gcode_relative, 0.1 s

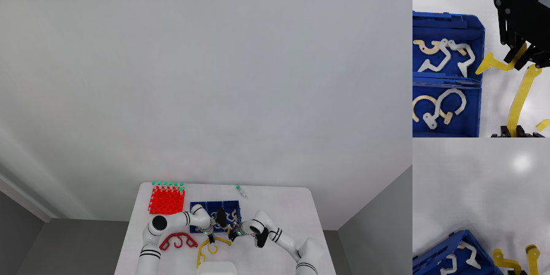R 357 -84 107, 18 29 -94, -84 54 1, 7. L 352 11 72, 1 -18 -98, -99 -11 1, 12. Camera -58 28 1317, 68 1 -73, -1 -100 -2

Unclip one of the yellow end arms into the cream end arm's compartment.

T1 G91 G1 X12.4 Y-2.9 Z-2.6 A-0.2 B0.0 C-1.4 S0.0
T2 G91 G1 X-1.3 Y-1.7 Z0.2 A0.1 B0.1 C2.2 S0.0
